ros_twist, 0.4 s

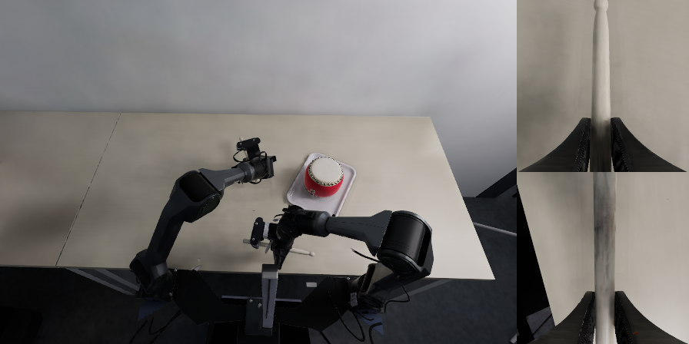R 117 -48 64, 1 12 -99, 99 -15 -1, 13. L 442 60 56, 61 25 -76, 36 -93 -2, 14. Camera -160 -6 917, 54 3 -84, 5 -100 -1

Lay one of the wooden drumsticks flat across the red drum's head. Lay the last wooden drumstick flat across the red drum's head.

right_twist: {linear: {x: 0.002, y: 0.002, z: 0.002}, angular: {x: 0.00, y: 0.00, z: 0.00}}
right_gripper: {position: 0.002}
left_twist: {linear: {x: 0.001, y: -0.001, z: 0.003}, angular: {x: 0.00, y: 0.00, z: 0.00}}
left_gripper: {position: 0.003}
